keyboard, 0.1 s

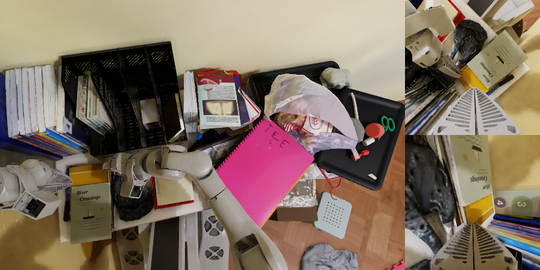R -315 800 127, -77 64 6, -63 -77 6, 0. L -364 664 65, 6 99 13, -54 14 -83, 0. Camera 832, 3 95 30, 100 -3 0

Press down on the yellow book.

L> f5 w1 e2
